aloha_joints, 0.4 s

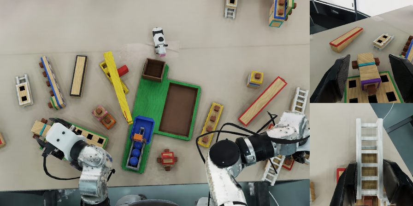R joints -73 -6 -94 7 -8 43 -70, 213 -386 35, -28 -44 -85, -87 49 3, 31. L joints -14 -1 4 -34 -12 46 68, 280 273 101, 52 82 -24, 84 -54 -1, 53. Camera 78 5 928, 31 -1 -95, -2 -100 0
[-0.241, -0.023, 0.062, -0.592, -0.202, 0.810, 1.184, 0.64, -1.280, -0.112, -1.643, 0.122, -0.142, 0.747, -1.218, 0.38]

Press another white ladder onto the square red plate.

[-0.241, -0.023, 0.062, -0.592, -0.203, 0.810, 1.184, 0.65, -1.271, -0.102, -1.652, 0.113, -0.135, 0.739, -1.207, 0.00]
